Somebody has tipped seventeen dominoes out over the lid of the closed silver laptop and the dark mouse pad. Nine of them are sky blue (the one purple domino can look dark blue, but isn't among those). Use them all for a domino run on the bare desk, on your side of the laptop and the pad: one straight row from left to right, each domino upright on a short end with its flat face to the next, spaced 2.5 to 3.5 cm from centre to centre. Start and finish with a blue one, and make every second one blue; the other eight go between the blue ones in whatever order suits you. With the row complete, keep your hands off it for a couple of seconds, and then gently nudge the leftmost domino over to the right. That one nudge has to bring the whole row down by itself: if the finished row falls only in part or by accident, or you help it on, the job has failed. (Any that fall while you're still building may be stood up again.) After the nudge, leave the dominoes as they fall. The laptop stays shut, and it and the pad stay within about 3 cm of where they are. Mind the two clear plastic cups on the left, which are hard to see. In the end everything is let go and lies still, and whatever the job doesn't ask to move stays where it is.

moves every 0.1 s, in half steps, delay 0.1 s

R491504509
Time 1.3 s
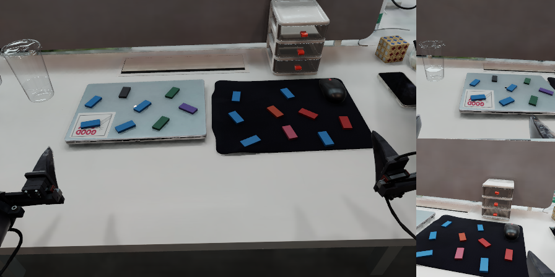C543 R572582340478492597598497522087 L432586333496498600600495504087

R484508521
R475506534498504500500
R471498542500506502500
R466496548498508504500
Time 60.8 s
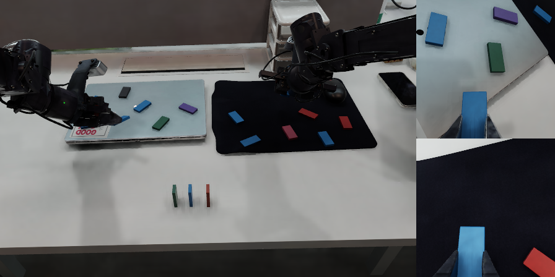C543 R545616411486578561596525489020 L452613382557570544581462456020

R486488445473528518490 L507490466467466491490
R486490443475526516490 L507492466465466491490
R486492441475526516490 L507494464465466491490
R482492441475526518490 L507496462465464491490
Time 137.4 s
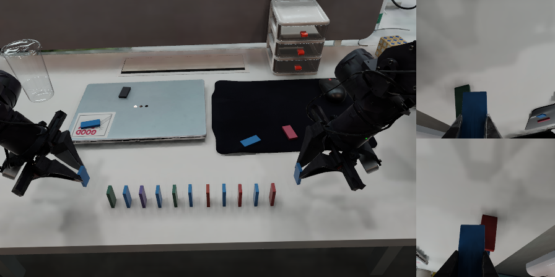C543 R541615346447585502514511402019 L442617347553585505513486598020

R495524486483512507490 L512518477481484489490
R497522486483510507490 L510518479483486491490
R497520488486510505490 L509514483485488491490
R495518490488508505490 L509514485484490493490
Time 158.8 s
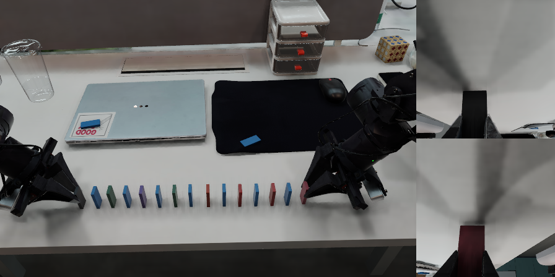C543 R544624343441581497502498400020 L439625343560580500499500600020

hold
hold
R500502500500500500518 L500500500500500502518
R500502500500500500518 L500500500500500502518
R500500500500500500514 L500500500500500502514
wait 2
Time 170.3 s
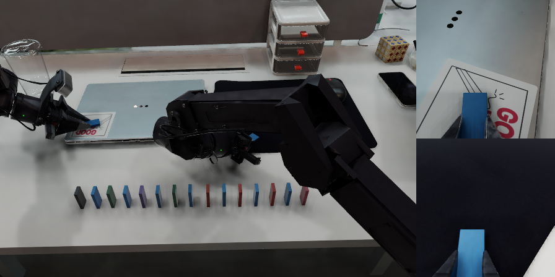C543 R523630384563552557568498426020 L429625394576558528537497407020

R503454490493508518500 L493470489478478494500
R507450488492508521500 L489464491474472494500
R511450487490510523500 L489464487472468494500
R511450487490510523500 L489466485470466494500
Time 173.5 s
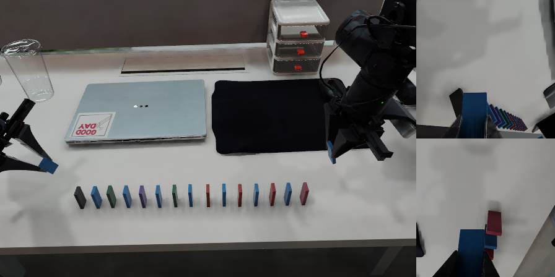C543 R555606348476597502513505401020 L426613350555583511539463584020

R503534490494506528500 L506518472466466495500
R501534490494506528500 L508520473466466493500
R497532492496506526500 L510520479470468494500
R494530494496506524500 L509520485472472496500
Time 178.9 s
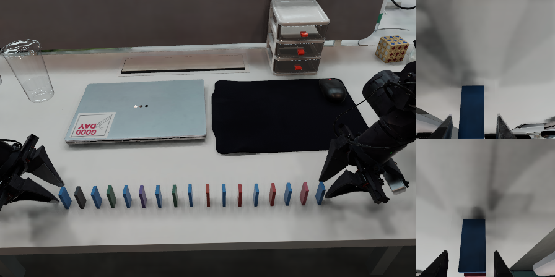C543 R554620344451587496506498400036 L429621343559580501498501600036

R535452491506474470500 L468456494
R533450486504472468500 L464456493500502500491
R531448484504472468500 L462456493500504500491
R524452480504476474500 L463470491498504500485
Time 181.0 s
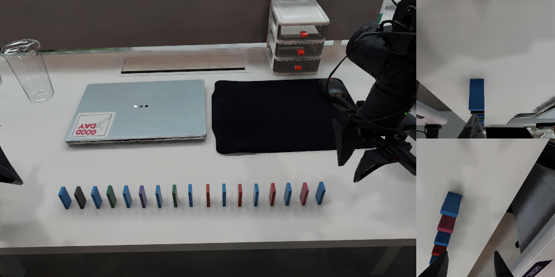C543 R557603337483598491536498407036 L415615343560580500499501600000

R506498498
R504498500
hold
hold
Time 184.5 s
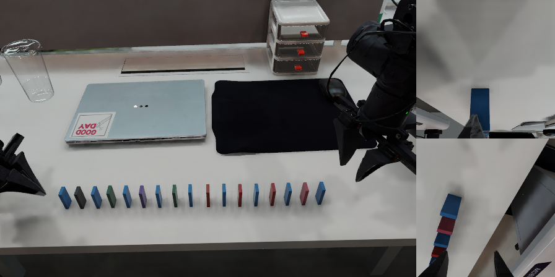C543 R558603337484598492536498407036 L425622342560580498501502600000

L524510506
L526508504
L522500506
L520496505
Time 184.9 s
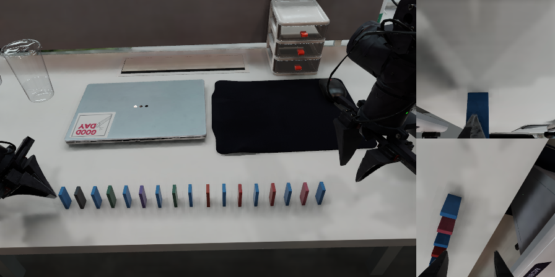C543 R558603337484598492536498407036 L428624342560580498500502600000

L520496503
L514496503
L514496503
L516496503
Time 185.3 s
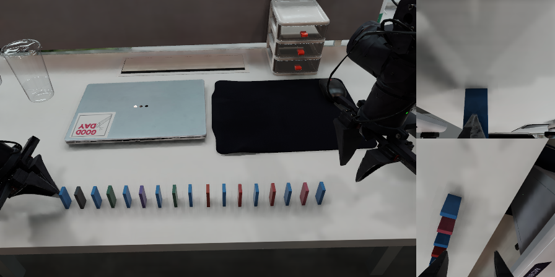C543 R558603337484598492536498407036 L431624342560580499500502600000

L514496503
L514496505
L516498503
L514496503
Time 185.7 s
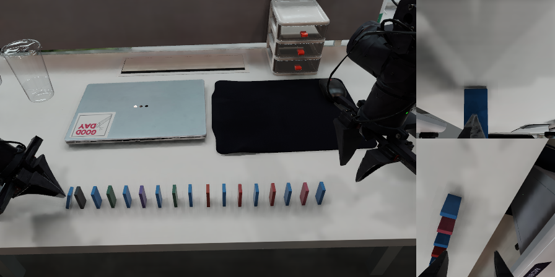C543 R558603337484598492536498407036 L433624342560580499500502600000

L508496503
L504496504
L504496502
L504496502
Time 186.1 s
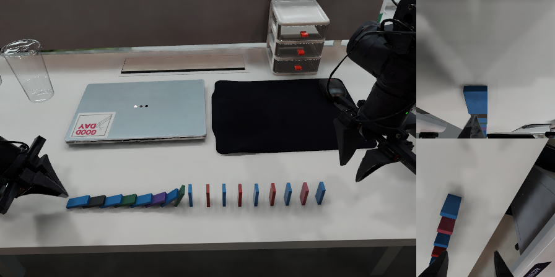C543 R558603337484598492536498407036 L433624343560580499500501600000

L504496502
L504496502
L504496502
L504498502
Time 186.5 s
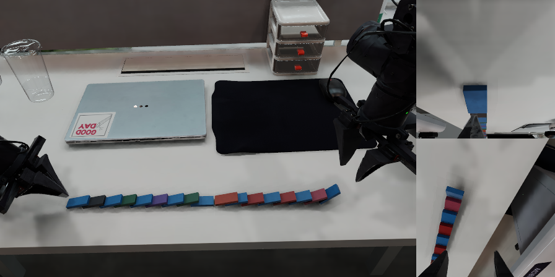C543 R558603337484598492536498407036 L433624343560580499500501600000

hold
hold
L492488501
L484478501
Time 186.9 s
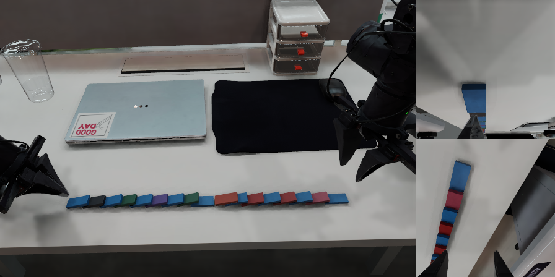C543 R558603337484598492536498407036 L433622343560580500499501600000

L468462498500500500537
L458452495500500500537
L454448493498502502527
L457448491498502502508
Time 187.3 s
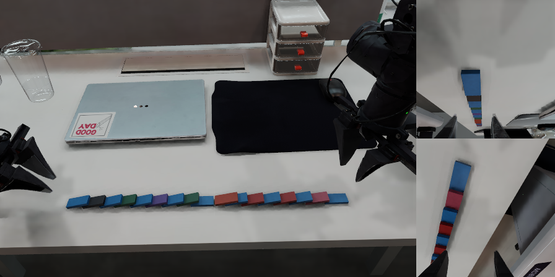C543 R558603337484598492536498407036 L426615344560580502498499600036

L463456489
L467464489
L477476490496504498500
L485484491
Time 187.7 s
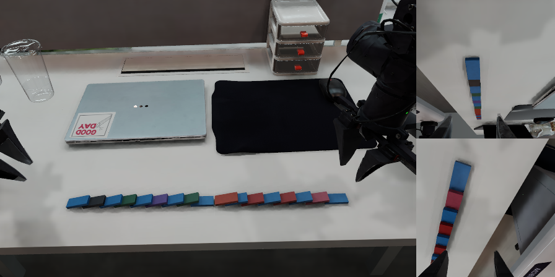C543 R558603337484598492536498407036 L419606344560580502498499600036

L493494491
L496500494
L496502496
L496502496
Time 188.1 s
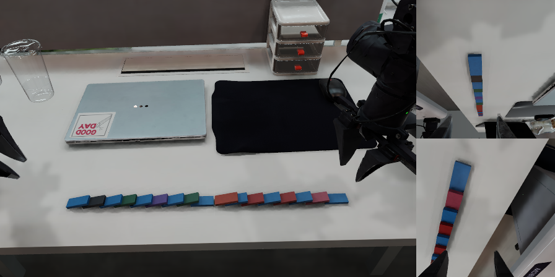C543 R558603337484598492536498407036 L419606343560580501499499600036

L496502496
L496504496
L496504496
L498502496
L496502496
L496502496
L498502496
L498502496
L498502496
L498502496
L498504496
L498502496
hold
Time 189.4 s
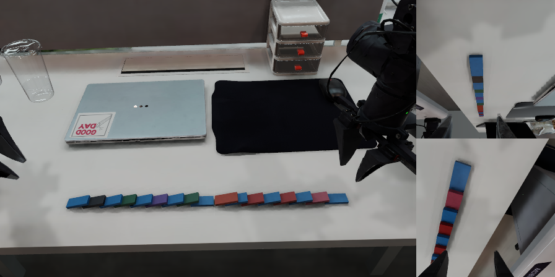C543 R558603337484598492536498407036 L419606343560580501499500600036

hold
hold
hold
hold
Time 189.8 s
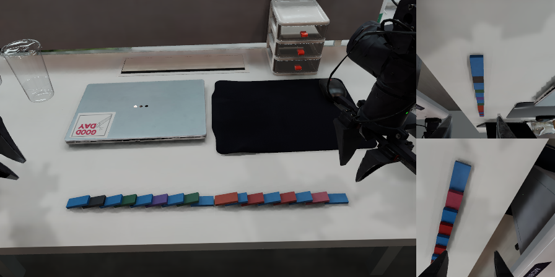C543 R558603337484598492536498407036 L419606343560580500499500600036

hold
hold
hold
hold
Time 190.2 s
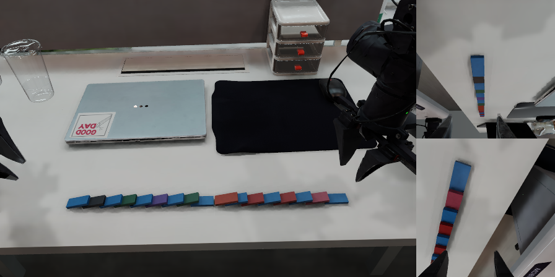C543 R558603337484598492536498407036 L419606343560580500499500600036

hold
hold
hold
hold
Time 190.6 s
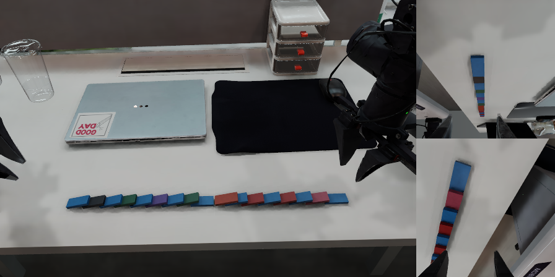C543 R558603337484598492536498407036 L419606343560580500499500600036

done
